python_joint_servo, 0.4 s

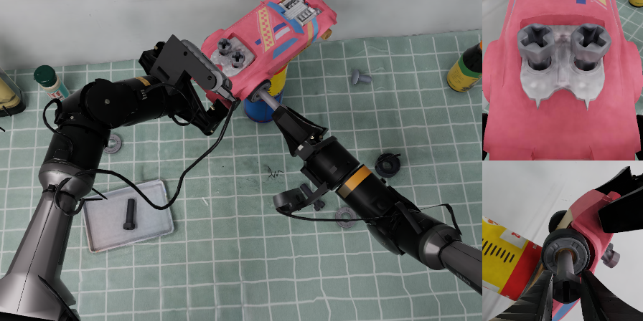R joints 28 97 -40 -11 -55 -115, 395 -44 228, 81 59 -1, -30 42 86, 18. L joints -14 107 -93 -46 47 62, 454 61 246, 45 -62 -65, -81 -58 0, 93. Camera 91 49 953, 32 -3 -95, -10 -100 0
right.servo_j([0.483, 1.691, -0.692, -0.188, -0.953, -2.009])
right.gripper.move(0.018)
left.servo_j([-0.239, 1.864, -1.616, -0.805, 0.814, 1.089])
left.gripper.move(0.093)

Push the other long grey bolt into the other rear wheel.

right.servo_j([0.488, 1.706, -0.712, -0.183, -0.951, -2.006])
right.gripper.move(0.015)
left.gripper.move(0.082)
